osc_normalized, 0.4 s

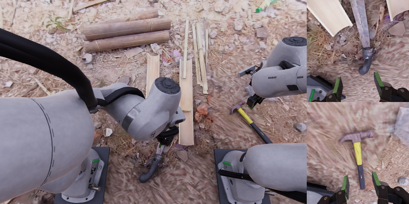R 278 -442 137, -21 -13 -97, 54 -84 0, 50. L 90 36 166, -26 13 -96, -39 -92 -1, 66. Camera -22 19 858, 39 2 -92, 2 -100 -2

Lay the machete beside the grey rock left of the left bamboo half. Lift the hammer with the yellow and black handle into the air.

[-0.015, -0.012, -0.079, 0.000, 0.008, 0.004, -0.15, -0.117, -0.136, -0.163, 0.009, 0.071, -0.029, -0.49]
